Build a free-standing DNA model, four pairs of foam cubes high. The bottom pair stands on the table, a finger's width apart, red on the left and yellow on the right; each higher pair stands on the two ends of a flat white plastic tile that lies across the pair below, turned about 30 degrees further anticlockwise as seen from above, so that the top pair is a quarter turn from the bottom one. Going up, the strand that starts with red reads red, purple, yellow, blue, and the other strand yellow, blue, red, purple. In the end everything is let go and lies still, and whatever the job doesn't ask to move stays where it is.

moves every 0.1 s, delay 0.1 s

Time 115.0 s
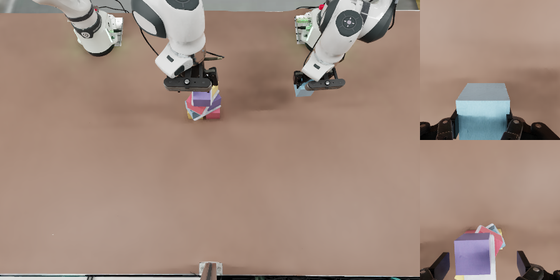C571 R485691356500600496400500503087e394603434 L591731385500600507400500493053e628593468

R474499466505500499500 L454470504501499500490
R476499467505500499500 L455470504
R478500468505500499500 L455471505502499500490
R480501468506500499500 L455472505
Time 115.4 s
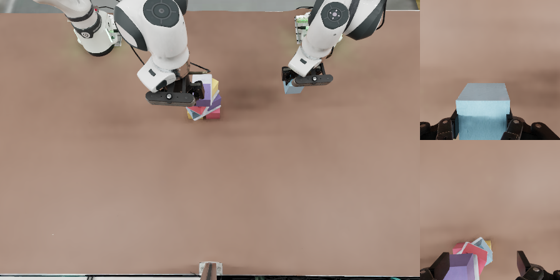C571 R475690345499600495400499506087e392603431 L578724384500600506400500495053e627593468

R481502468506500498500 L455473504
R483503468506500498500 L454474504502499500490
R487503473506500498500 L454476503
R491503478506500498500 L453477503503499500490
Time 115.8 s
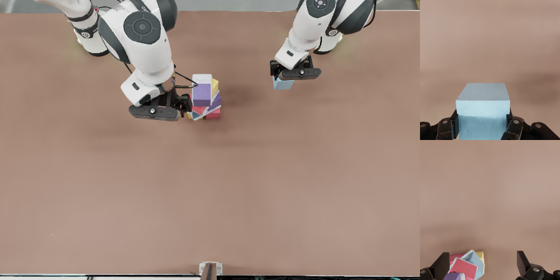C571 R466690335498600495400498510087e391604429 L566716385499600505400499496053e626593469

R496502484506500497500 L453476503504499499490
R498502487506500497500 L453475502504499499490
R501502490506499497500 L461480502504498499490
R501502491506499497500 L462479501504498499490
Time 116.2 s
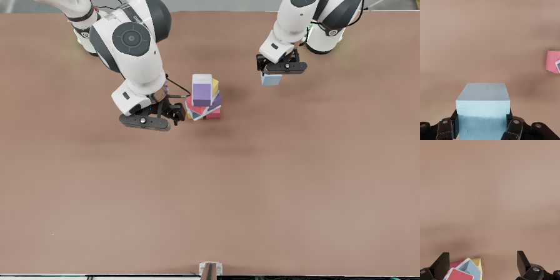C571 R462690329497600495401498513087e390605426 L553709385499600505400499497053e624593466

R501503492506499497500 L462479501503498498490
R500503491506499497500 L458475501503499498490
R502503493506499497500 L468481501503499498490
R502503493506499497500 L468481500502499498490
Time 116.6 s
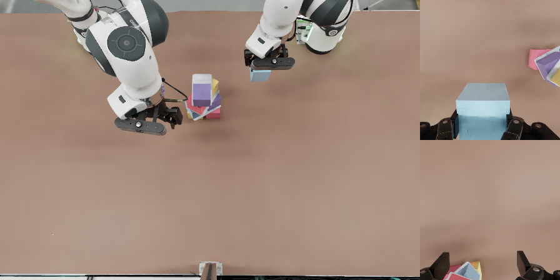C571 R460690327497600495401498515087e390606425 L542702385497600506400498498053e622593463

R502503493506499497500 L467480498502498497490
R500503491506499497500 L463476498502499497490
R502503493506499497500 L470481498501499496490
R501503492506499497500 L468481498501499497490
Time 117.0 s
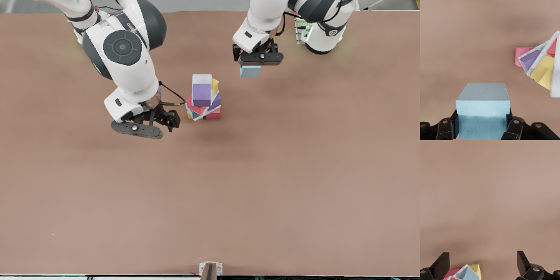C571 R458690325497600495401498517087e390606424 L533696385497600507400497498053e619593459

R500503491506499497500 L467480498501499497490
R500503491506499497500 L468480498502499497490
R499503490506498497500 L464479498502499496490
R499503489506498497500 L460480497501499496490
